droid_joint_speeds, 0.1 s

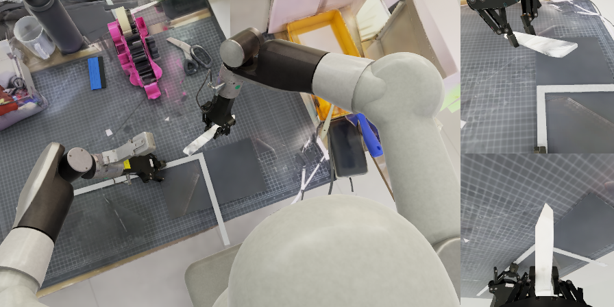R joints 93 10 -126 -50 -125 7 -70, 453 1 92, -29 38 -88, -85 -52 6, 22. L joints -68 46 99 -68 -39 -5 -54, 433 156 15, -2 -68 -73, -100 4 -1, 0. Camera 120 72 1071, 26 -9 -96, -33 -94 0

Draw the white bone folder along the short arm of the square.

[-0.10, -0.42, -0.31, -0.08, 0.58, 0.69, 0.21, 1.00, 0.00, 0.01, 0.00, 0.01, 0.00, -0.01, -0.01, 1.00]
